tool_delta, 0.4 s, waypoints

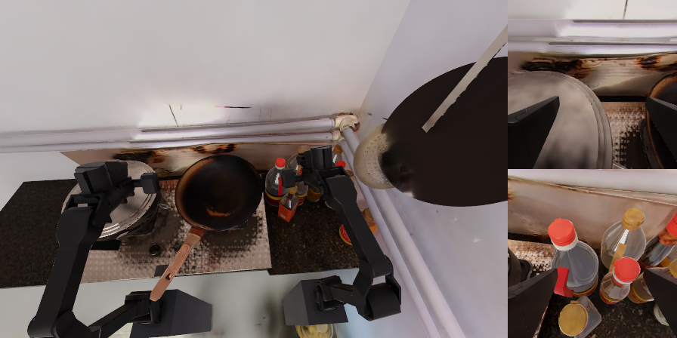R 164 592 453, -17 66 73, 98 2 21, 86. L -394 528 393, -5 49 87, 100 0 6, 86. Camera 885, -1 79 62, 100 2 0

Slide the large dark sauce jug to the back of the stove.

R532451521508498490501
